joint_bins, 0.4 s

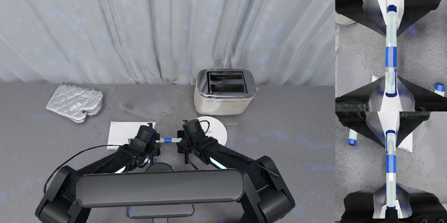R joints 23 103 51 -3 -10 113, 365 -67 97, 42 37 -83, 90 -5 43, 17. L joints -32 106 53 0 2 -114, 365 12 103, 47 -35 -81, -85 4 -52, 18. Camera 70 -19 929, 47 -1 -89, -6 -100 -2

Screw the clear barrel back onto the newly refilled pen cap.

118 158 189 44 103 124 0 118 133 83 226 102 145 0
